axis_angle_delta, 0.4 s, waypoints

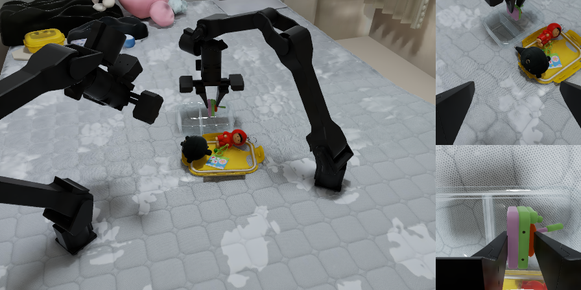R 352 -99 71, 0 1 -100, -21 -98 -1, 21. L 164 125 216, 45 -50 -74, -75 -67 -1, 86. Camera -574 164 680, 75 -23 -62, -29 -96 0

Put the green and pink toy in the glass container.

right position: 0.0 0.0 -3.0; rotation: -0.32 0.36 -0.88 0.3; gripper: 1.6
left position: 0.0 0.0 0.0; rotation: 0.95 -0.30 0.00 0.3; gripper: 8.6
